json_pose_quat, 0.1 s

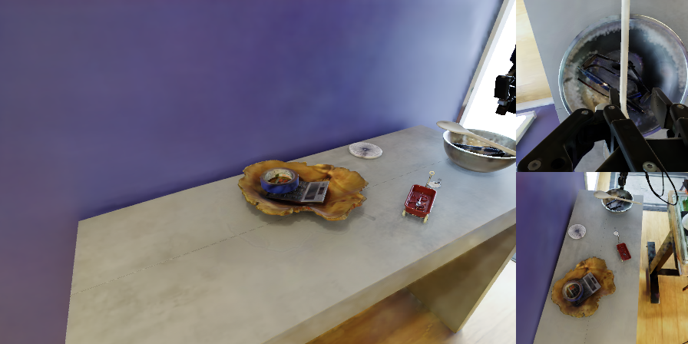R 413 -143 178, -1 0 -100, 24 97 0, 35. Camera 136 757 436, 74 -41 -54, -50 -87 -2
{"arm": {"position": [0.413, -0.143, 0.178], "rotation": [0.004, -0.119, -0.993, 0.001], "gripper": 0.035}}

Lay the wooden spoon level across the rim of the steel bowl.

{"arm": {"position": [0.416, -0.142, 0.179], "rotation": [0.003, -0.119, -0.993, 0.001], "gripper": 0.034}}
